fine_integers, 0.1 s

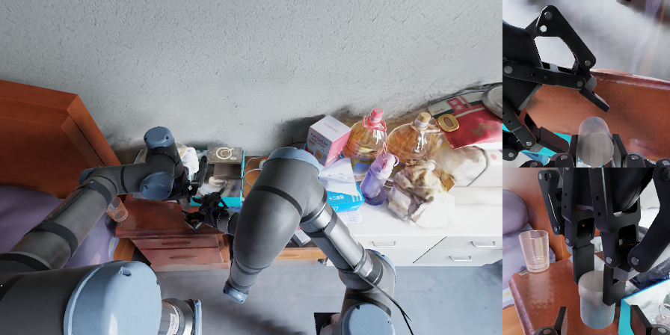R 406 204 478, 48 82 -29, 86 -51 0, 60. L 414 220 509, 1 0 -100, -17 99 0, 35. Camera -98 -43 1299, 64 2 -77, 1 -100 -2
40592,20449,47833,-18567,-10661,-13746,6020,41351,21956,50875,-2663,31251,-17,3491

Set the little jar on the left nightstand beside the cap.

40871,20890,47641,-18568,-10670,-13756,6010,41352,21956,50885,-2689,31247,-17,0
